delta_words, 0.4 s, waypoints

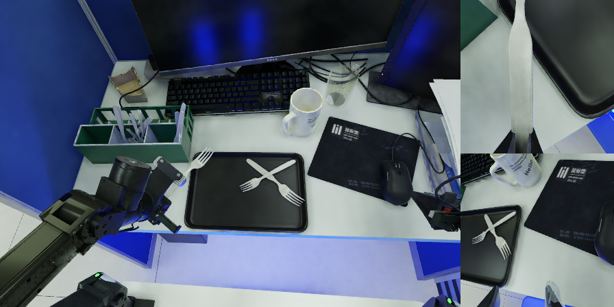R 295 519 190, -42 59 69, 87 49 11, 30. L -211 619 240, 14 88 45, 76 19 -62, 9. Camera 723, -8 87 49, 100 9 0

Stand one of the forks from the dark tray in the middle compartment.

R right 0 close 1 L left 23 up 38 near 8 tipnear 4 cw 20 tipleft 19 close 7
